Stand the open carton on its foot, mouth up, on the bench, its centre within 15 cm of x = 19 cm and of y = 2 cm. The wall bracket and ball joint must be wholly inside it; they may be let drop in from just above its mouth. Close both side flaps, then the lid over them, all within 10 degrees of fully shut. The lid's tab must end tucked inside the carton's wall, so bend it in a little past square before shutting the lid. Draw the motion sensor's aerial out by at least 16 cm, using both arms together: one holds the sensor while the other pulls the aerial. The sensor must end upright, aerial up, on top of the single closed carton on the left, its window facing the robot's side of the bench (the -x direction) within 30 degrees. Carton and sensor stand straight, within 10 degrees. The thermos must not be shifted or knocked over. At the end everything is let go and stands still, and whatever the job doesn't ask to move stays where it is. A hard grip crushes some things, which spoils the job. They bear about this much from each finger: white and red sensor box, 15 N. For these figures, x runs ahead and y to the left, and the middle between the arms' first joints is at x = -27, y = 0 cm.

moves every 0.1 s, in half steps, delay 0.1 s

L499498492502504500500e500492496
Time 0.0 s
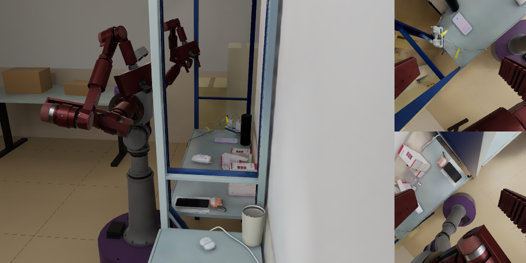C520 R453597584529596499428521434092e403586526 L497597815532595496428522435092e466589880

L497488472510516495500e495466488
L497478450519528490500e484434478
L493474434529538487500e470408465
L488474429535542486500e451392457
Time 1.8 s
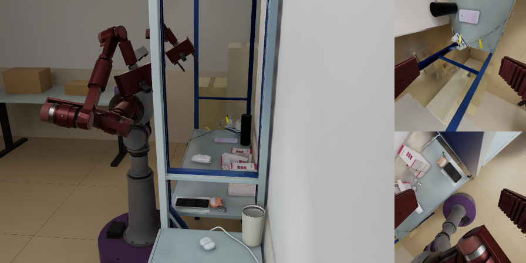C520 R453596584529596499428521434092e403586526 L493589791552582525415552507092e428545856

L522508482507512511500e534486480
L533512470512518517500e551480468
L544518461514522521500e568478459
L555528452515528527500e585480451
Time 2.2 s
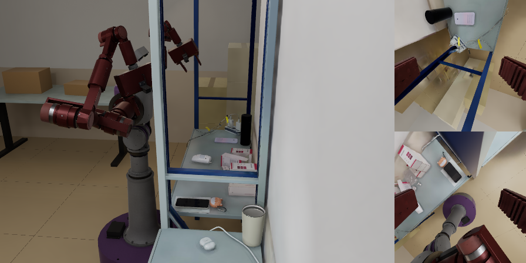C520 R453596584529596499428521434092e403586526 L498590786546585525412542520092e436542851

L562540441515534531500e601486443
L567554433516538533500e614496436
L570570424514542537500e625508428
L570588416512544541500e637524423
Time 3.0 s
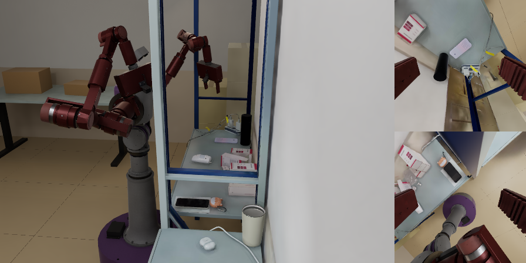C520 R453596584529596499428521434092e403586526 L526621754512597523438489577092e486550821

L516652402497552547500e614612416
L500658403493550545500e600626419
L484656405491548543500e584634423
L468650411486544542500e567636429
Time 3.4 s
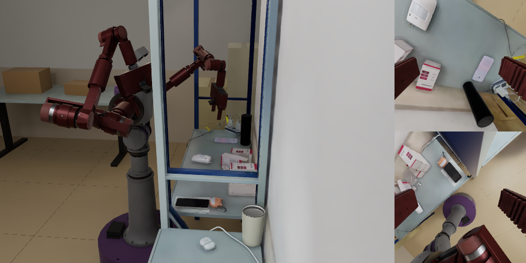C520 R453596584529596499428521434092e403586526 L529653733488597520479478595092e510574804

L455642418486540540500e550632436
L448628429486536536500e534626440
L443612436485530532500e521614450
L446594445485524528500e511598457
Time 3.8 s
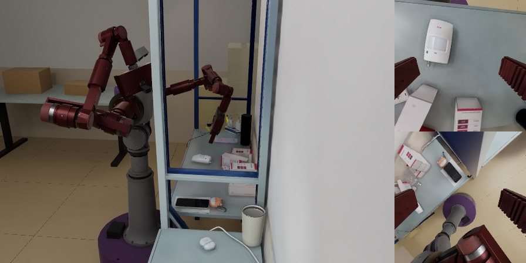C520 R453596584529596499428521434092e403586526 L521682716467593516513488598092e520600790

L453572457488518521500e505576467
L463550470492514515500e499556474
L478528482495508509500e499532486
L491510493e499512494
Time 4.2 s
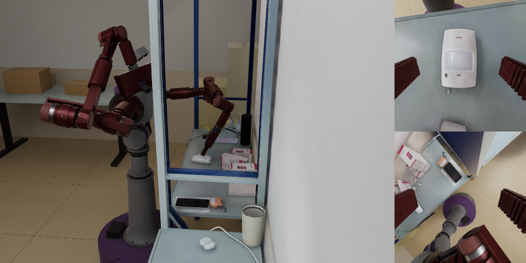C520 R453596584529596499428521434092e403586526 L512696708455588514527499596092e521616783

hold
hold
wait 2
L492524505e501514506
L475572513e503542514
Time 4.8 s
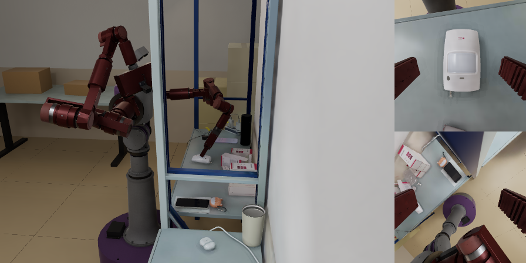C520 R453596584529596499428521434092e403586526 L511697707454588513527499596092e521617783

L469578515e502546516
L483538508e501524508
L496508502
hold
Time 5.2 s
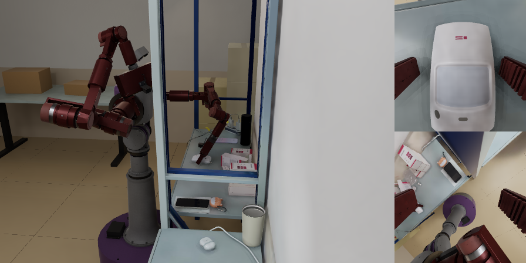C520 R453596584529596499428521434092e403586526 L506709709454588514528499596092e521624785

hold
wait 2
R500500500500500500493 L500500500500502500493
R500500500500500500493 L500500500500502500493
R500500500500500500487 L500500500500500500487
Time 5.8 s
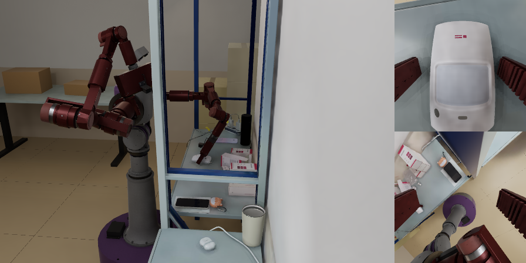C520 R453596584529596499428521434088e403586526 L506709709454588514528499596088e521624785

R500500500500500500487 L500500500500500500487
R500500500500500500487 L500500500500502500487
R500500500500500500487 L500500500500500500487
R500500500500500500487 L500500500500500500487
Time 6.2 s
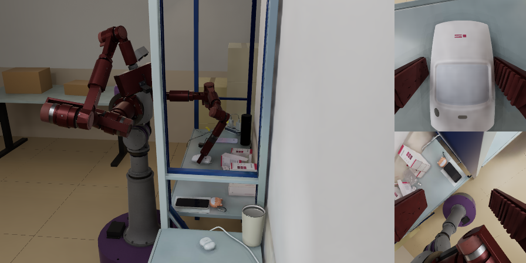C520 R453596584529596499428521434068e403586526 L506709709455588514528500596069e521624785

R500500500500500500487 L500500500500500500487
R500500500500500500487 L500500500500500500487
R500500500500500500487 L500500500500500500487
R500500500500500500491 L500500500500500500493
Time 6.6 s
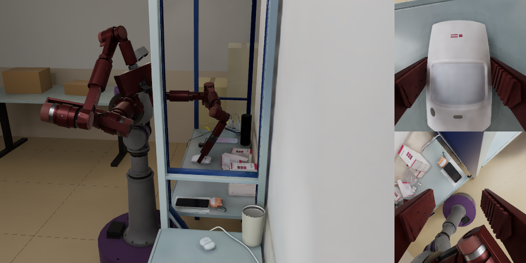C520 R453596584529596499428521434049e403586526 L506709709455588514528499596061e521624785

L500500500500500500493
L500500500500500500493
hold
hold
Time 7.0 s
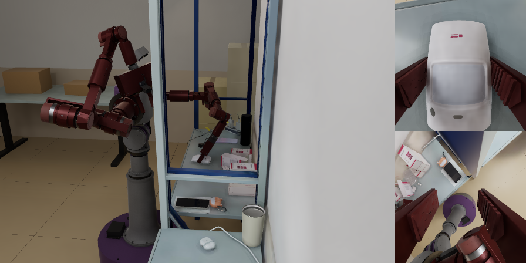C520 R453596584529596499428521434043e403586526 L506709709455588514528499596061e521624785

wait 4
L500486500e500494502
L500462500e500482504
L500460500e500478504
L500480500e500488502
L500494500
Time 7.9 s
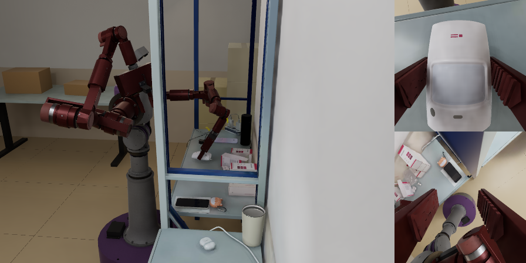C520 R453596584529596499428521434043e403586526 L507703709455588514528499596061e521621785

hold
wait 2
L510500503503498494490e500496500
L534500515510494479490e500484502
L565496527516490460490e500470504
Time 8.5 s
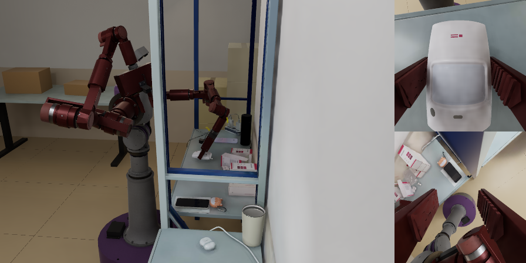C520 R453596584529596499428521434043e403586526 L508702710458590515526496596061e521620785

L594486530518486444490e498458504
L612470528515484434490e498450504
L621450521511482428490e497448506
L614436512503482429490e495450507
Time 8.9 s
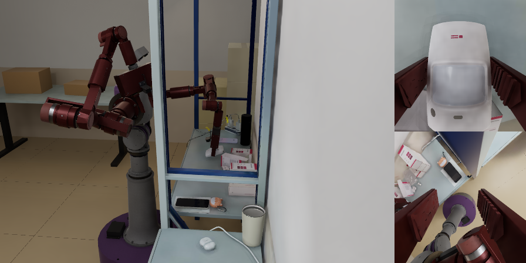C520 R453596584529596499428521434043e403586526 L529698715498597524508477597061e521611786

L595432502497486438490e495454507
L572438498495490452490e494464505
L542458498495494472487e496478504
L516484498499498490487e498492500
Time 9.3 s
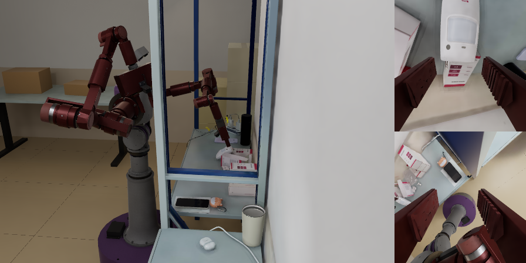C520 R453596584529596499428521434043e403586526 L547685716534591524489479597049e520603787

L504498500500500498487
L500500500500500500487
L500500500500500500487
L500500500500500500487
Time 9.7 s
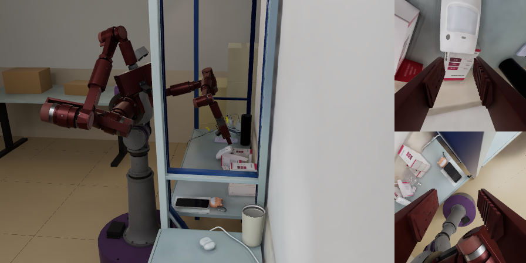C520 R453596584529596499428521434043e403586526 L548684716537590524488480597029e520602788

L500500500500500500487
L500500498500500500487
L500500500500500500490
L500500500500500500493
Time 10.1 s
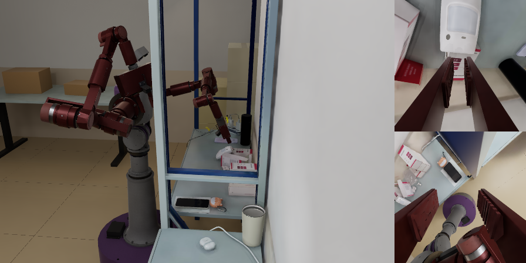C520 R453596584529596499428521434043e403586526 L548684716537590524488480597009e520602788

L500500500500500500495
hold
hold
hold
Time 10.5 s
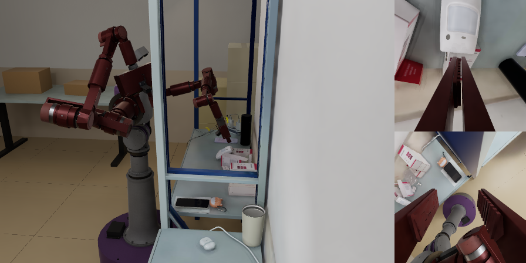C520 R453596584529596499428521434043e403586526 L548684716537590524488480597000e520602788

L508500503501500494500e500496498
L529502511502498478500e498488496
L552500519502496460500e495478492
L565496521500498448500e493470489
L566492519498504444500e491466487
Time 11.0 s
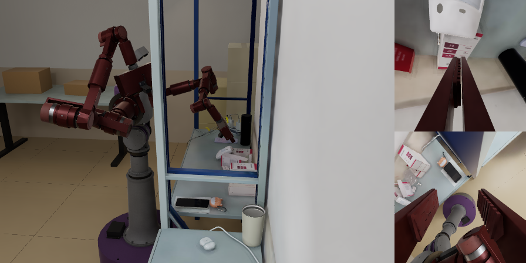C520 R453596584529596499428521434043e403586526 L556684719555580525481482597000e519599787

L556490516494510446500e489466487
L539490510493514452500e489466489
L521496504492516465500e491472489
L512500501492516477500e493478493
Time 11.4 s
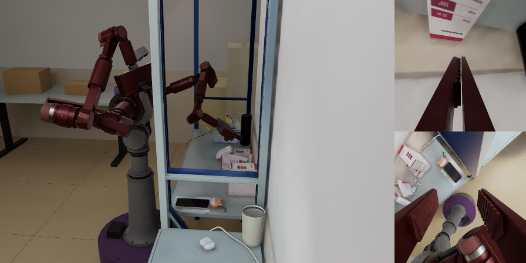C520 R453596584529596499428521434043e403586526 L567682722582555517483495598000e517592784

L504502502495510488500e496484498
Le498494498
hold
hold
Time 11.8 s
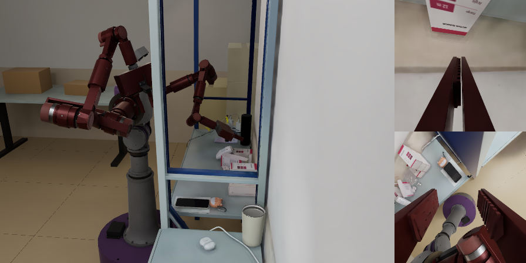C520 R453596584529596499428521434043e403586526 L568682722587548510489499599000e516589784

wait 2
L496500498500502504540
L492500499501502508540
L486502499499504514540
L482504498498504520540
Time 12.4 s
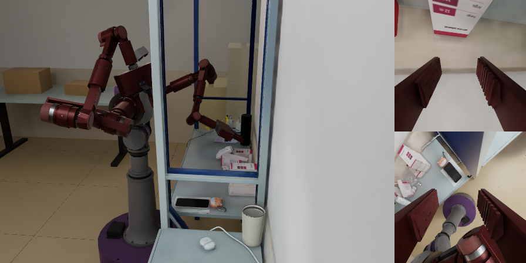C520 R453596584529596499428521434043e403586526 L567683721585552509491498600047e516588786

L480504498498504522528e504500542
L476504499501506524507e505502544
L476506499499506526500
L476506499499504526500
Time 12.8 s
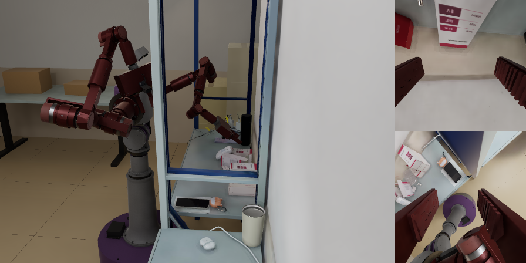C520 R453596584529596499428521434043e403586526 L562683721575566505496497600082e516586794

L478504498499504524500
L477502496499506524500
L476504499501506526500
L476504499499504524500e505516530
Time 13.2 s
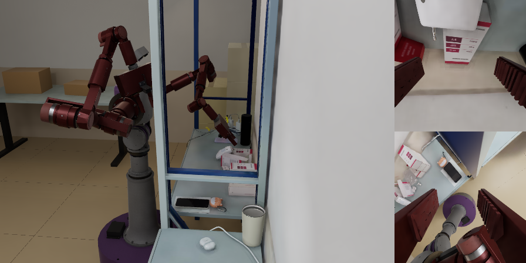C520 R453596584529596499428521434043e403586526 L556685721560580502501497600082e516586801

L476504497499504524500e507522529
L477504496499506524500
L486506501500502516500
L488502499499502512500
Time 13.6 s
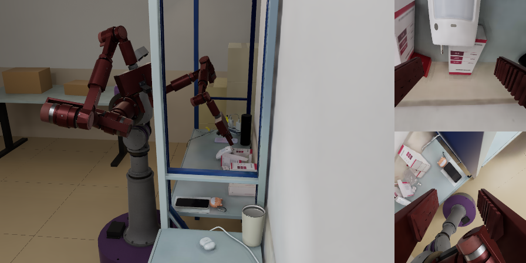C520 R453596584529596499428521434043e403586526 L552685720546589500505498600082e517588806

L482504498500504518500
L486504499500504516500
L488502499499502514500
L484502500499502514500
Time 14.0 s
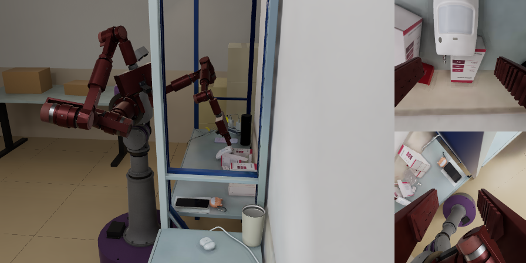C520 R453596584529596499428521434043e403586526 L549686720536593499508498600082e517589808

L486502497499504514500
L490502499501502510500
L490502499501502510500
L490504499499502510500e505518506
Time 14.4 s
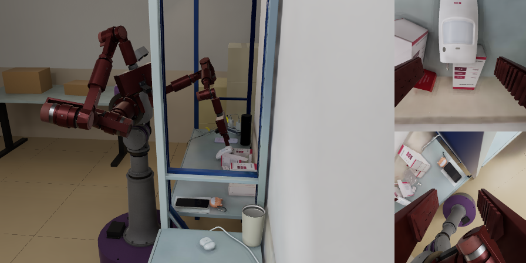C520 R453596584529596499428521434043e403586526 L546686719527596498510499600082e517590808

L492504499499502510500e505518506
L490504501501502510500
L492502501501502508500
L494500499501502506500
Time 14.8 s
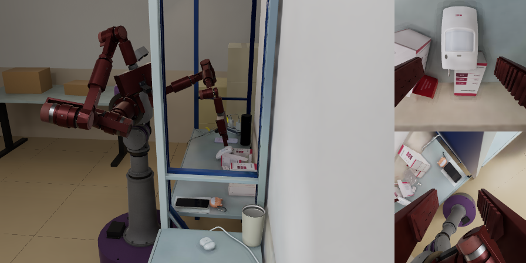C520 R453596584529596499428521434043e403586526 L544686719520598498512500599082e518593809

L494500499499500506500
L494502501499500506500
L494502501500502504500
L496502500500502504500
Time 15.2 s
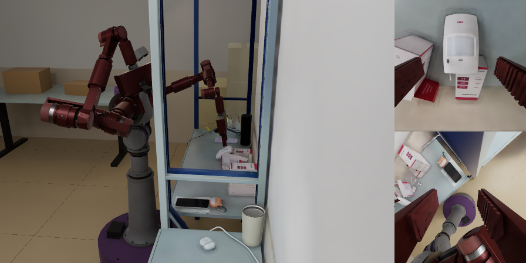C520 R453596584529596499428521434043e403586526 L543687719515599497512501599082e518594809

L496500498501500506500
L494500499501500506500
L494502501500502504500
L494502501500502504500
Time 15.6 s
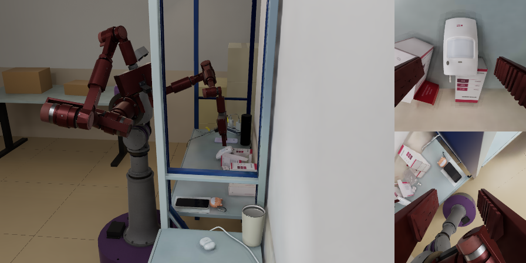C520 R453596584529596499428521434043e403586526 L542687719511599497513501599082e518594809

L496502500500500504500
L496502500500500504500
L496500498499502506500
L496500498
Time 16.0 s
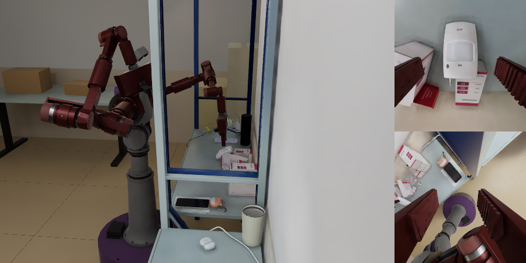C520 R453596584529596499428521434043e403586526 L541687719508600497513502599082e519595809

L496502500500500504500
hold
hold
hold
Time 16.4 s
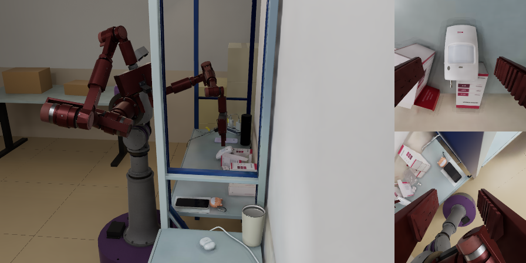C520 R453596584529596499428521434043e403586526 L541687719506600497513502599082e519596809

hold
L502536500502498498500e503510494
L504600502503498492500e510528479
L498610502505500491500e510530477
L494554503e504516485
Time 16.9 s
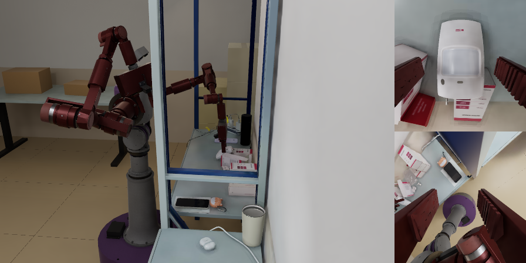C520 R453596584529596499428521434043e403586526 L541700720509600499512500599082e520599807

L496514500
hold
hold
hold
L500500500500498500493
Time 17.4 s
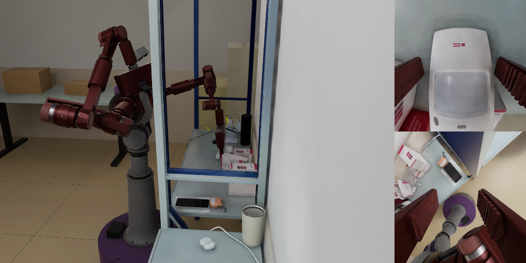C520 R453596584529596499428521434043e403586526 L539705719509600500513499599082e521601805

L500500500500500500493
L500500500500500500487
L500500500498500500487
L500500500500500500487
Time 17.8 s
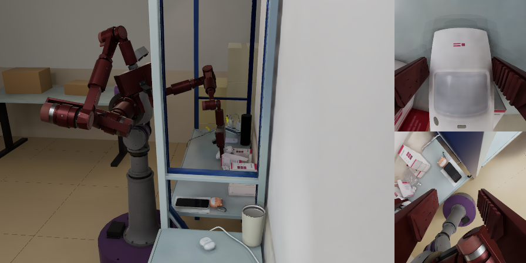C520 R453596584529596499428521434043e403586526 L539705719509600500513499599067e521601805

L500500500500500500487
L500500500500500500487
L500500500500500500493
L500500500500500500493
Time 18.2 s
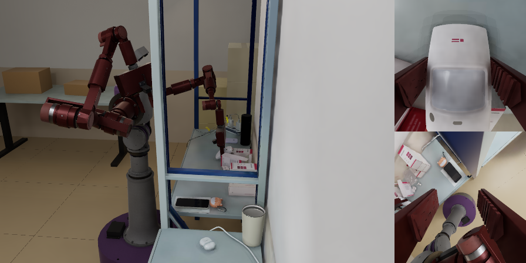C520 R453596584529596499428521434043e403586526 L540705719509600499513499599061e521601805

L500500500500500500493
hold
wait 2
L502464500e496484504
L502396500e487452513
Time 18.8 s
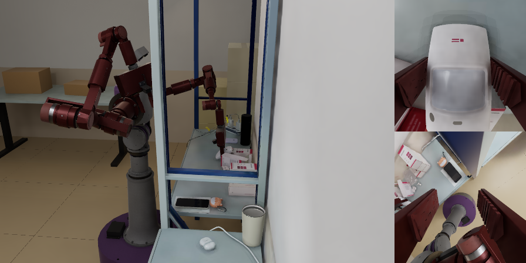C520 R453596584529596499428521434043e403586526 L540703719509600500513499599061e520600806

L500384500e485446514
L500442500e493472507
L502486500
hold
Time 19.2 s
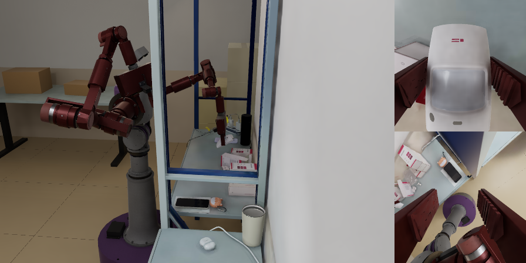C520 R453596584529596499428521434043e403586526 L540686719510599499513500599061e518593807

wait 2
L506502503504498496490e501500494
L521506510512494483490e502498478
L538504514519488466490e502496460
L547496509517488454490e499494452
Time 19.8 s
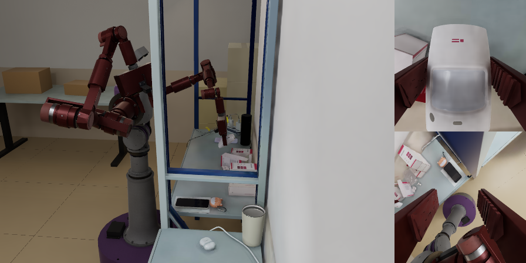C520 R453596584529596499428521434043e403586526 L544687721519598505507493599061e518593804

L550484497513490448490e499494448
L541476488507492455490e497496452
L523482488503496472490e499498468
L507492493501500490490e499500488
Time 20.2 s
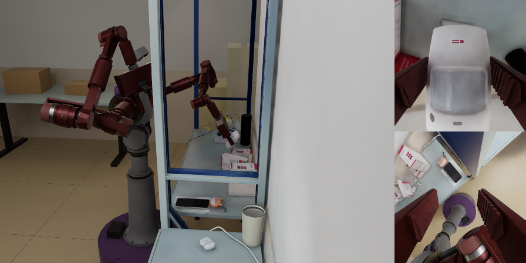C520 R453596584529596499428521434043e403586526 L553684720549586516496484599061e518592795

hold
hold
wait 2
L504502504500498496490e500500498
L519504508501496486490e499502492
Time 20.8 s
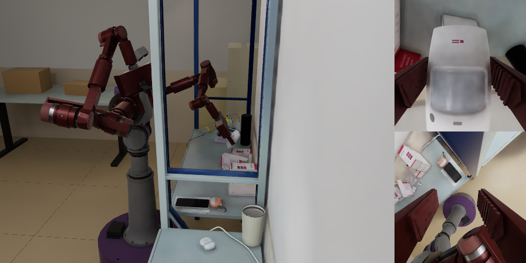C520 R453596584529596499428521434043e403586526 L553684720552584516495484599061e518592793

L536504514501494474490e501502486
L546502517500492464490e500502482
L546500515496494458490e500504480
L541498506492500459490e500504480
